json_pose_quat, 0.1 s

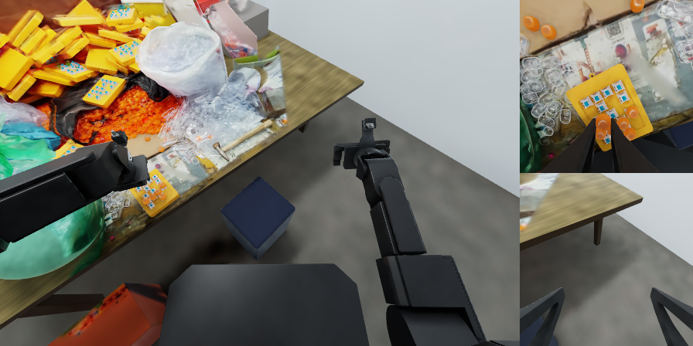R 608 -272 71, 83 -9 -55, -1 -99 14, 99. L 484 341 67, 20 7 -98, 29 -96 -1, 17. Base. Camera 221 27 584, 49 -2 -87, -1 -100 2
{"right": {"position": [0.608, -0.272, 0.071], "rotation": [0.064, 0.879, 0.028, 0.472], "gripper": 0.099}, "left": {"position": [0.484, 0.341, 0.067], "rotation": [0.021, -0.984, -0.144, -0.103], "gripper": 0.017}, "base": [0.000, 0.000, 0.000]}

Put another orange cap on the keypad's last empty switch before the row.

{"right": {"position": [0.608, -0.271, 0.071]}, "left": {"position": [0.461, 0.330, 0.068], "rotation": [0.018, -0.981, -0.164, -0.101], "gripper": 0.012}}
